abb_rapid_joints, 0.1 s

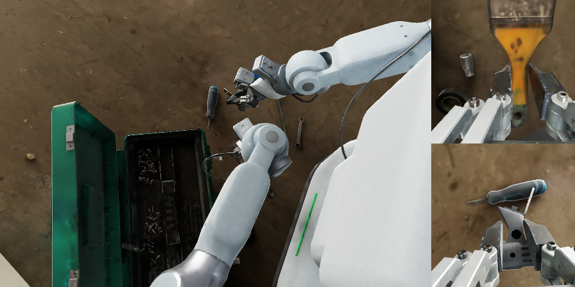R joints -90 47 12 108 51 -29 24, 328 -289 127, 53 3 -85, 7 -100 1, 23. L joints 20 -80 72 -93 -123 31 -71, 189 -102 117, -4 -6 -100, -58 -81 7, 18. Camera 218 146 1100, 11 -28 -95, -93 -37 0
T_ROB_R: MoveAbsJ [-89.9,47.1,12.5,107.8,50.6,-29.5,23.8], vmax, fine, tool0;
T_ROB_R: g_MoveTo 22.7;
T_ROB_L: MoveAbsJ [19.9,-80.0,71.5,-93.1,-123.1,30.6,-71.3], vmax, fine, tool0;
T_ROB_L: g_MoveTo 18.0;

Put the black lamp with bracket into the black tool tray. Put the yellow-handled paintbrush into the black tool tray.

T_ROB_R: MoveAbsJ [-87.1,40.6,8.1,110.2,49.1,-30.2,19.1], vmax, fine, tool0;
T_ROB_R: g_MoveTo 0.0;
T_ROB_L: MoveAbsJ [15.3,-79.4,74.7,-97.3,-125.7,30.6,-72.8], vmax, fine, tool0;
T_ROB_L: g_MoveTo 0.0;
